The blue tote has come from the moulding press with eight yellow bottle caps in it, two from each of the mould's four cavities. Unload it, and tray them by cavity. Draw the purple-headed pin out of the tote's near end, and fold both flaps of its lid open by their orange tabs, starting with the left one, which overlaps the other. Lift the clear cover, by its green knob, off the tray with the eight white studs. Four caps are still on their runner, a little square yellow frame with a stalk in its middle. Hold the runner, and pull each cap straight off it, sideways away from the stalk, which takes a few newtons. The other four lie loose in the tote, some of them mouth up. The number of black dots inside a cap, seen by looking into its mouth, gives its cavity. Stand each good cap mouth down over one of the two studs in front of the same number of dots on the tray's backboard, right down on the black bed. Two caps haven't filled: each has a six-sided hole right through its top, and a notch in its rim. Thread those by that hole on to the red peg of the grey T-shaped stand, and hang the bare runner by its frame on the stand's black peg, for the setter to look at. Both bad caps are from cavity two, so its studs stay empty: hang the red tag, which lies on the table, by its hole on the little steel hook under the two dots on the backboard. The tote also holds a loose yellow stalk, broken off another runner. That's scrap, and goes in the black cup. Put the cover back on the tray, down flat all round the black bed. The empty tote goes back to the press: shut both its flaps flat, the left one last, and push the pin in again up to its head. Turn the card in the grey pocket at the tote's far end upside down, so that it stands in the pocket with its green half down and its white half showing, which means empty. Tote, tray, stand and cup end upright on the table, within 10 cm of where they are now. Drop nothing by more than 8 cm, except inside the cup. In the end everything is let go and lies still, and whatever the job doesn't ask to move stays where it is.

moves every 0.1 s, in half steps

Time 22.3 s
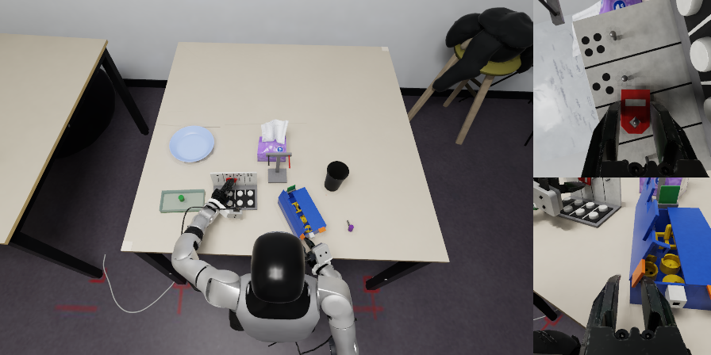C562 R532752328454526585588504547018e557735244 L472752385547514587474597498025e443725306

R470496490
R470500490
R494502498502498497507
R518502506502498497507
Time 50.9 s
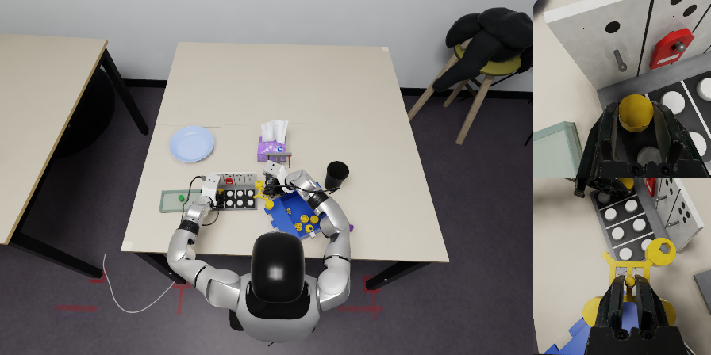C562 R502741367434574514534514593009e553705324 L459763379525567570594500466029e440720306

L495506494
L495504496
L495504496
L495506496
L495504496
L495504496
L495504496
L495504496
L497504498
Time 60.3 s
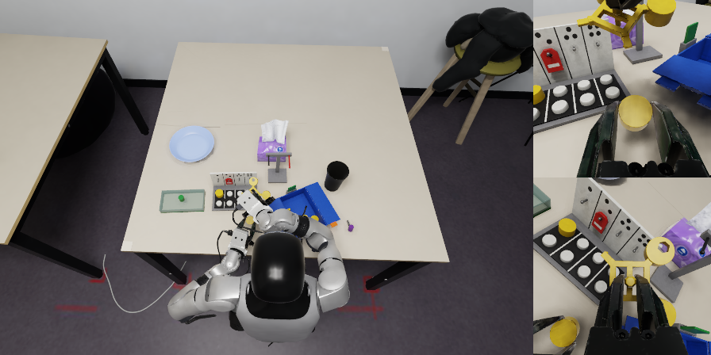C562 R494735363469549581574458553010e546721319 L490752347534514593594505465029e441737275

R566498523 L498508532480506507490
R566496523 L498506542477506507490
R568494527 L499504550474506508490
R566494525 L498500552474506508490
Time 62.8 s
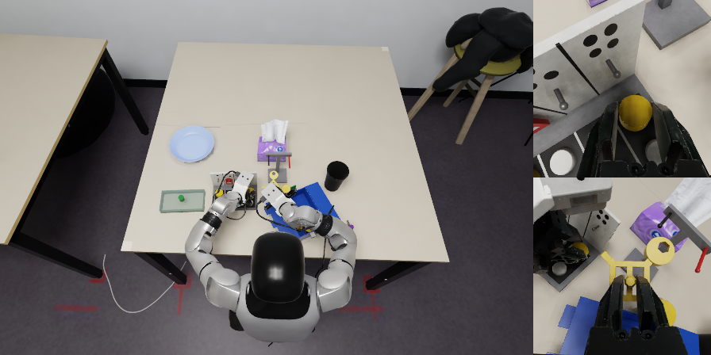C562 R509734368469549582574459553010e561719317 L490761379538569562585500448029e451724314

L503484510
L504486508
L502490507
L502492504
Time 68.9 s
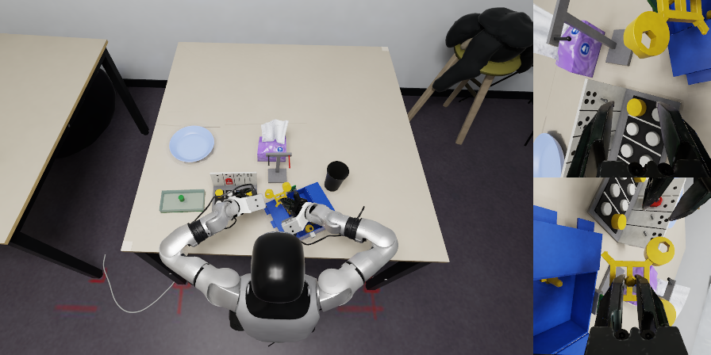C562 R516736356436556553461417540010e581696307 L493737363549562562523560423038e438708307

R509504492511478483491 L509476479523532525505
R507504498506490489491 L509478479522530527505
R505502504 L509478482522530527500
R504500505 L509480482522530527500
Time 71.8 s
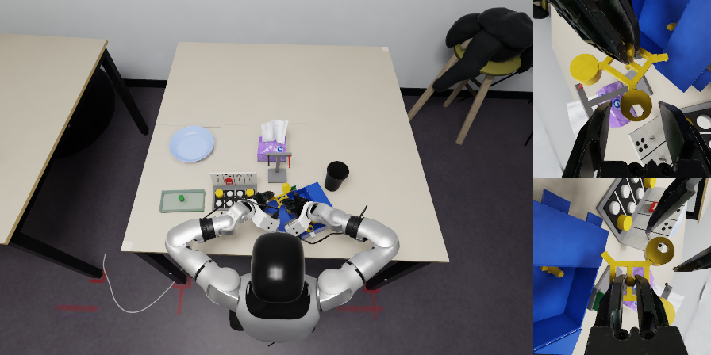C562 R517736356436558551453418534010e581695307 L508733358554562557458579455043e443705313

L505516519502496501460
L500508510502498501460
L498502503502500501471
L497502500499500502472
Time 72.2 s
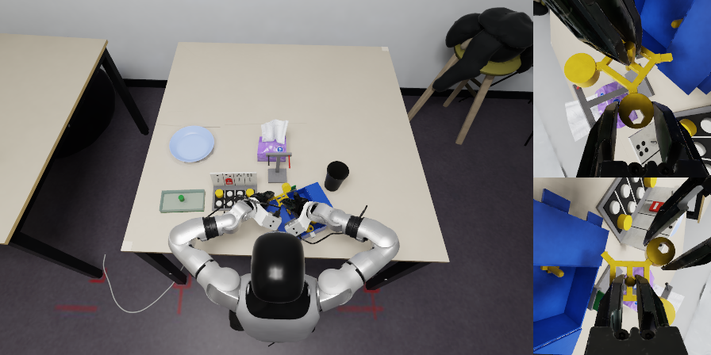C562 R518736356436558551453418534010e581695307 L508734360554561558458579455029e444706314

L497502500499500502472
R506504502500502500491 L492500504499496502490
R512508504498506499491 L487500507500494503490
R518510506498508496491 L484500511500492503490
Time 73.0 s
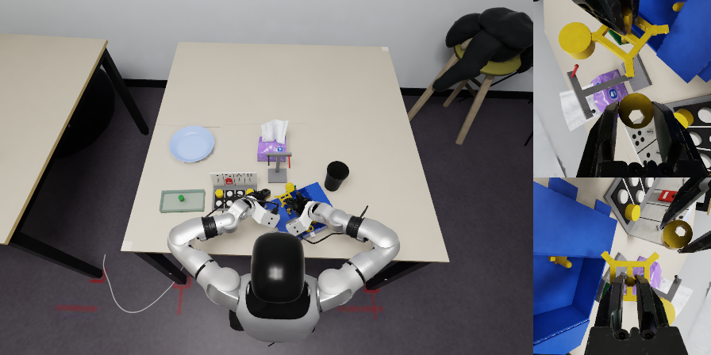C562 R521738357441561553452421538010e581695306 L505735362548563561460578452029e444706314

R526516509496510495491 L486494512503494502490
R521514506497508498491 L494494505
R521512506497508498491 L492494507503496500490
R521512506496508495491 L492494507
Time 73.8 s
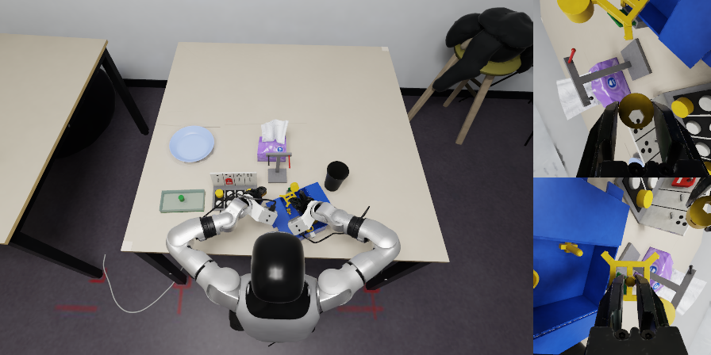C562 R525741359446564555452423542010e582695306 L501735364545562564461578451029e443706313

R506504502 L500496500
R507504500 L501496498
R504504501 L503494500
L502494501
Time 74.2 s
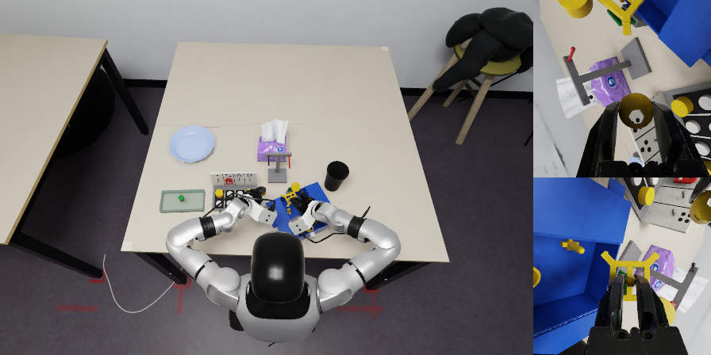C562 R526741359446564555452423542010e582695306 L501735364544562564461578451029e443706313

L503494500
L503496500
hold
hold
R525500484 L514496511509508504490
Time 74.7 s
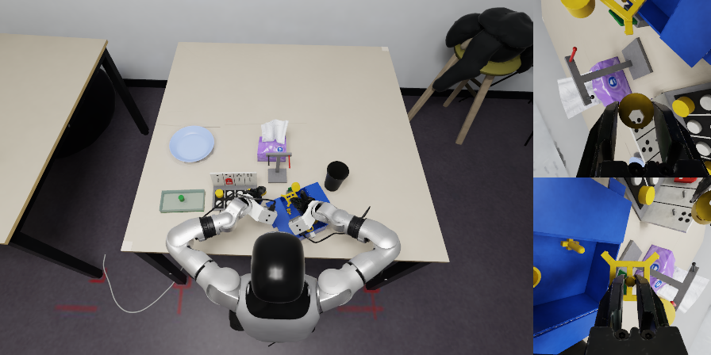C562 R526741359447564555452423543010e583694305 L502734364545562565461579452029e443706314

R552500469 L530494523518514509490
R566500457 L550500533526520512490
R564500453 L562506537527520513490
R534502468501492498491 L539508528520512510490
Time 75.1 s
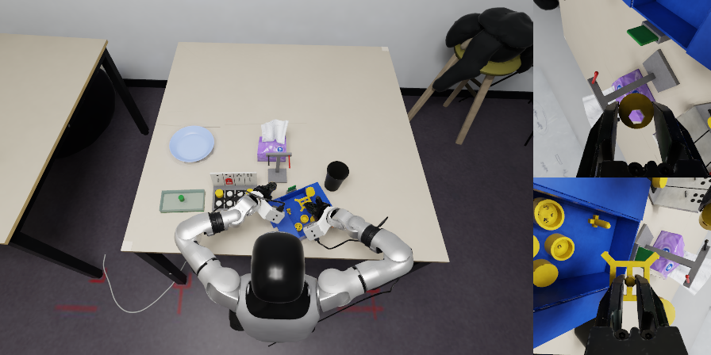C562 R539741354448564557454423544010e587692296 L511733369551555567452582469029e449707318

R512502481501494498491 L541508529520512510490
R493502492 L547506531524514511490
R498502496 L542504524520512510490
R501502498 L532504524518510509490
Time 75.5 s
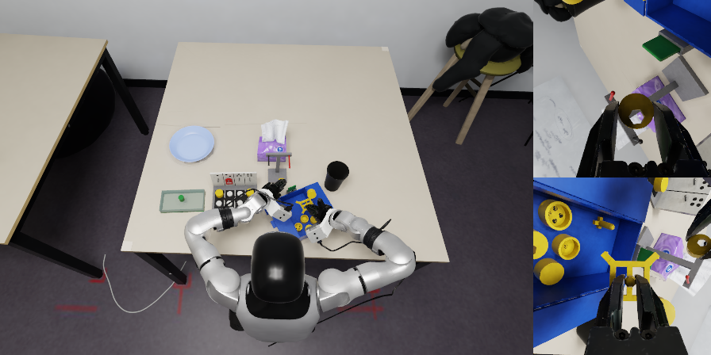C562 R539741352446564556453423543010e588691294 L519734373553549569446583483029e455708322

R502502497 L533502523517510508490
R501502498 L540504523517512508490
L528504519514508508490
L518502519510506507490
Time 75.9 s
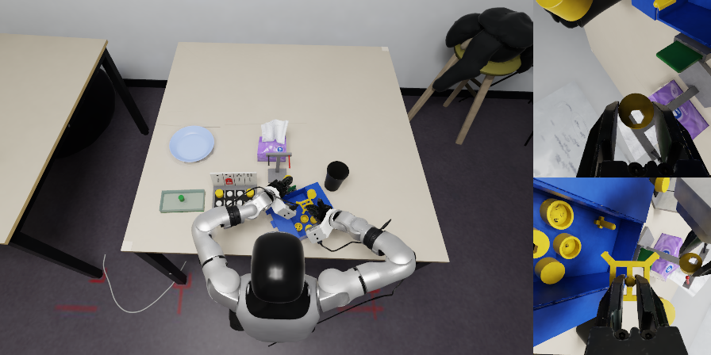C562 R539741352447564556452423543010e588691294 L525735376556545570443582493029e460709324

L513500520506504505490
L510500520505504504490
L508500519
L509500517503504502490
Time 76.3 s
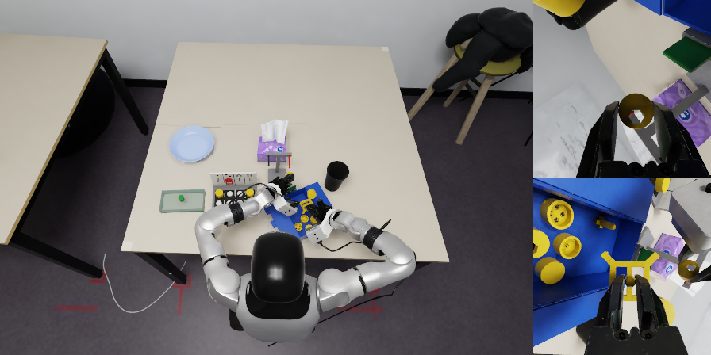C562 R539741352447564556452423543010e588691294 L526735379557544570441581496029e462709325

L511500516504504501490
L508500516
L504500511
L502500507
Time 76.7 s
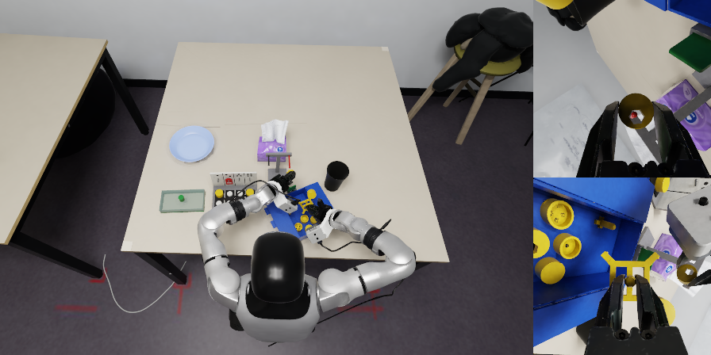C562 R539741352447564556452423543010e588691294 L527735382557543570442581498029e464709325

L504498501
L504498501
L503498500
hold
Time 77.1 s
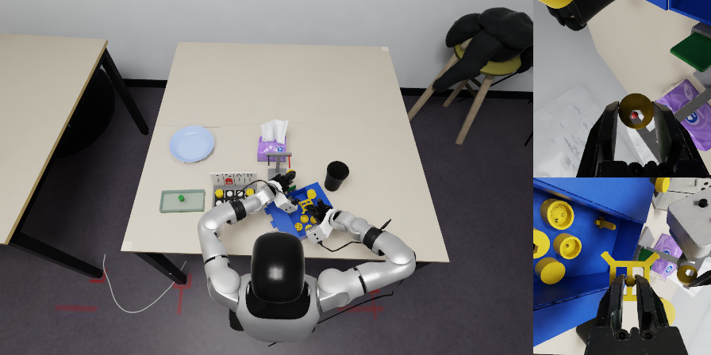C562 R539741352447564556452423543010e588691294 L527735382557543570441581499029e464709325

hold
hold
L502502507502498501490
L503504512
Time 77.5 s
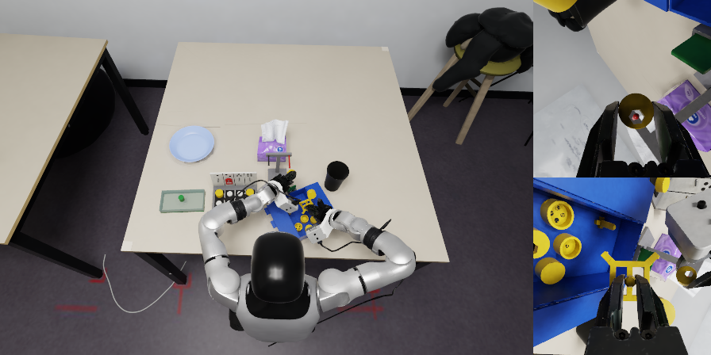C562 R539741352447564556452423543010e588691294 L528735382557543570441581499029e465709326

L502504517
L499504517502496501490
L501506516
L499504512
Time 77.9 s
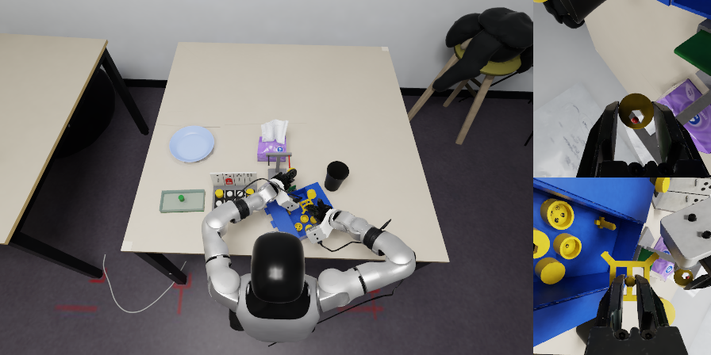C562 R539741352447564556452423543010e588691294 L528736385556543571441580498029e467709326

L497500508
hold
hold
hold
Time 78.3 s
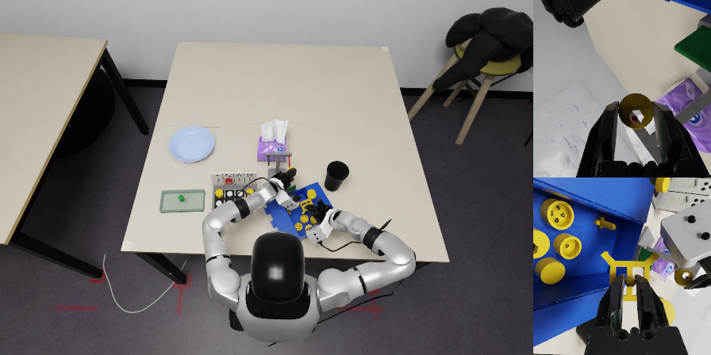C562 R539741352447564556452423543010e588691294 L528736385556543571440580498029e468709326

hold
L500500500
L500500497
L499500504
L497500513
L499502522
L500502523
L499502524
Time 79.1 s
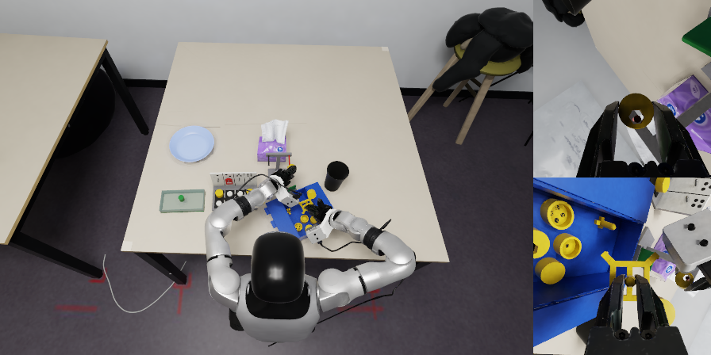C562 R539741352447564556452423543010e588691294 L528736389556542571440580499029e470709326

L498502529
L495502529
L496504525
L496504522
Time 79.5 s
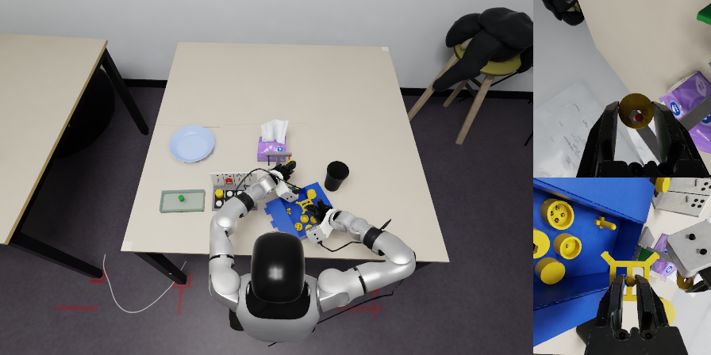C562 R539741352447564556452423543010e588691294 L528736393556542571440580499029e474708327

L496504515
L495502514
L495502514
L499502514
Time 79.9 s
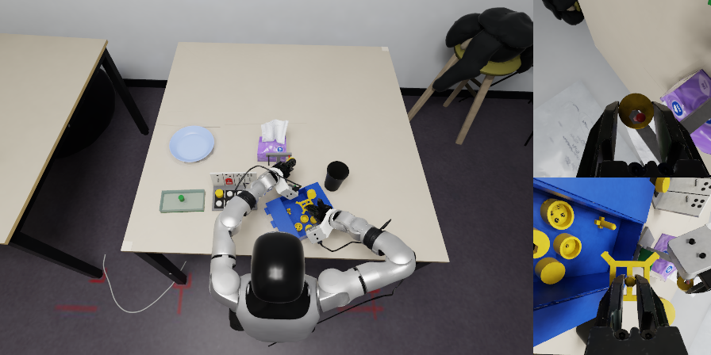C562 R539741352447564556452423543010e588691294 L528736395556542571441580499029e477708327

L495502516
L497502510
L492502507
L495502504
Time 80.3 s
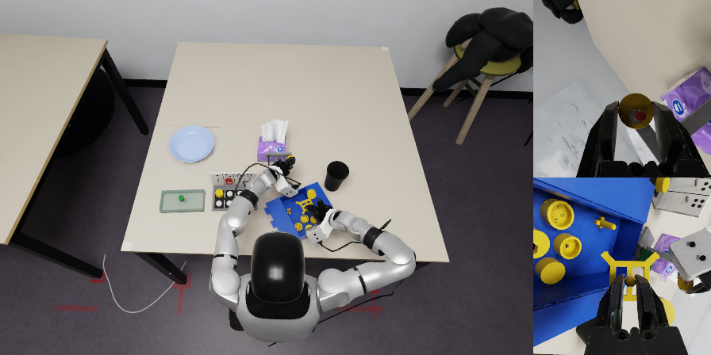C562 R539741352447564556452423543010e588691294 L528736397556542571441581499029e481708327

hold
hold
hold
hold
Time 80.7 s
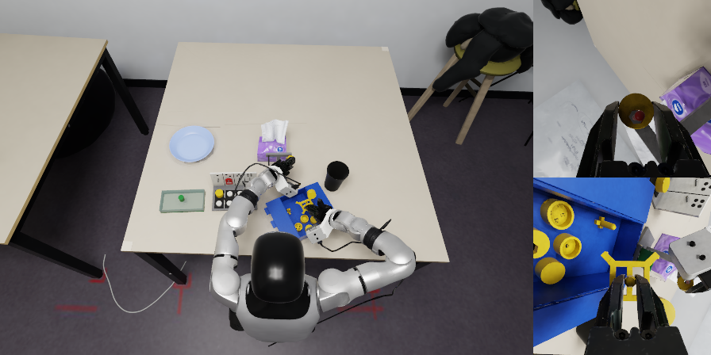C562 R539741352447564556452423543010e588691294 L528736397556543571440580498029e481708327

hold
L500500500500498500518
L500500500501498498518
L500500500500498500515
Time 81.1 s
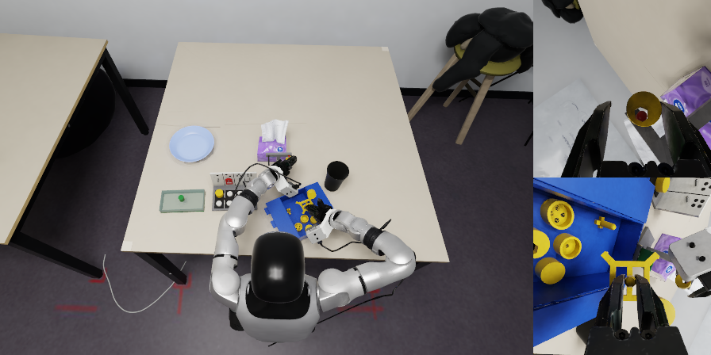C562 R539741352447564556452423543010e588691294 L528735397555542572441580499045e481708327

hold
L497504500
hold
hold
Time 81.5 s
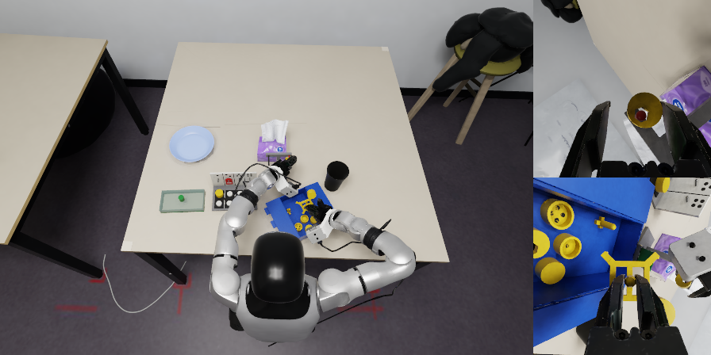C562 R539741352447564556452423543010e588691294 L528736397555543572440580498045e479708327

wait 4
L492494471
L483484444
L486478436
R474502488500490493491 L506458436495506494500
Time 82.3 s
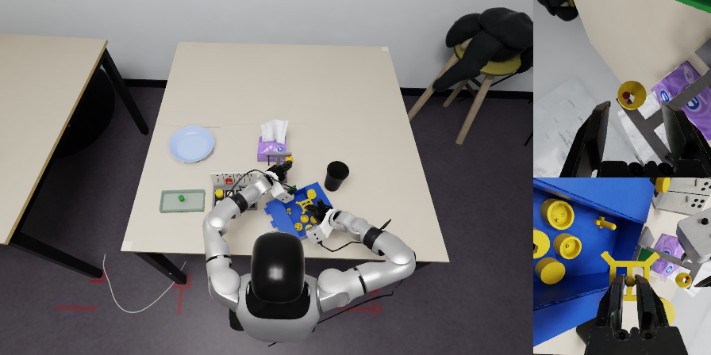C562 R539741352447564555452424543010e587691295 L523734390553544572440580496045e467707326

R447502477501482486491 L499438449490504493500
R432498470503474482491 L488428456487502490500
R431496472506474482491 L483424457486500489500
R431494475507474480491 L481426455483500489500
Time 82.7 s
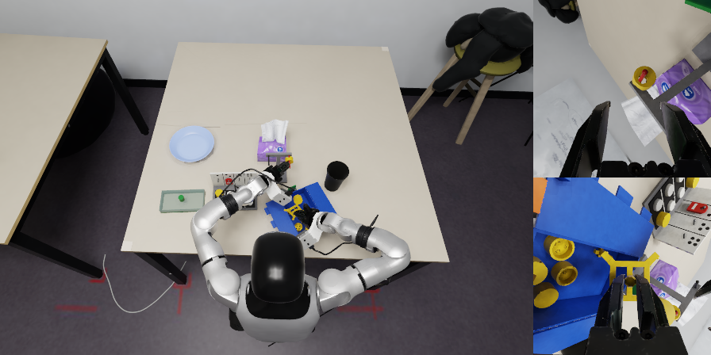C562 R527742346446570546439429536010e585692300 L519724383554548569442581488045e459702324

R431494475507474480491 L480426454484502491500
R431496475506474482491 L472436448483500489500
R432500473506474482491 L465448440482500491500
R432500473506476482491 L462456438483500489500
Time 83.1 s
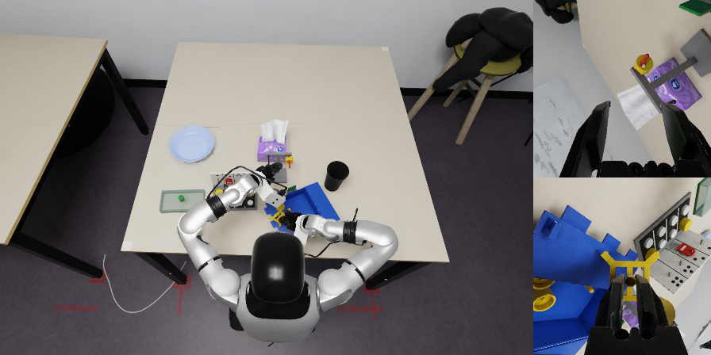C562 R514743340446575538427436524010e579694309 L512715375555554564446581478045e451697319

R434504475507476480491 L461466435484500491500
R434506475507476480491 L460476434484500491500
R437510477506476482491e438516545 L458486433484500491500
R439510481506478482491e434516540 L460494431483502489500
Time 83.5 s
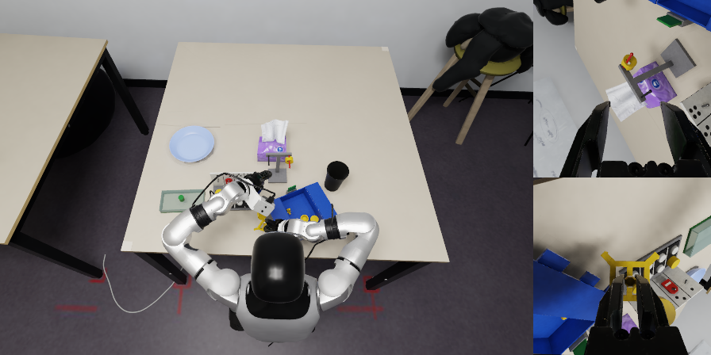C562 R501745334449581529417445510010e568696318 L503712364556558559450581468045e442695311

R434506485508476483491 L458496430484502491500
R434504485509476484491 L461498430483502492500
R458500496507486490491 L460508431483502492500
R485498503506496495491 L460520434482502491500
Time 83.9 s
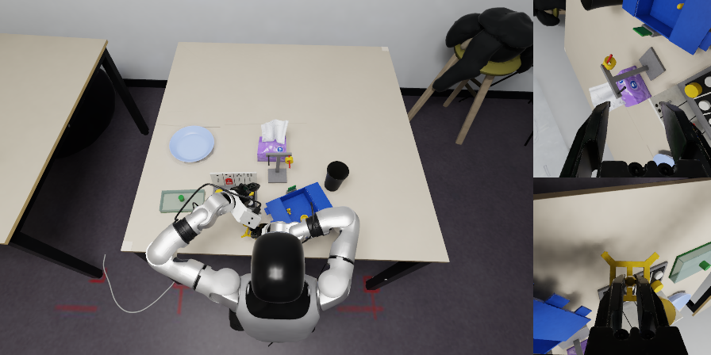C562 R492747330453585525413451499009e557697323 L494713352558562554455579458045e435693299

R500494510 L463526436482502491500
R498494506 L470538444482502491500
R496494505 L475550451482502491500
R496494505 L477556457483502492500
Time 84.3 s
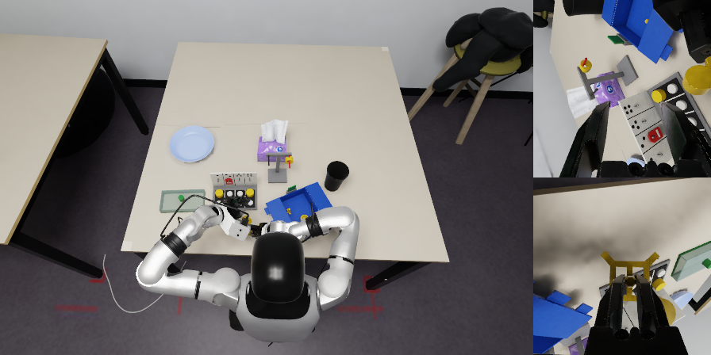C562 R492747331454585526412452499010e557697323 L488720343560564547459576449045e432691287

R498494503 L488540470489502494500
R500496503 L490536477491502496500
R499498502 L489536481490500497500
L485538483490498497500
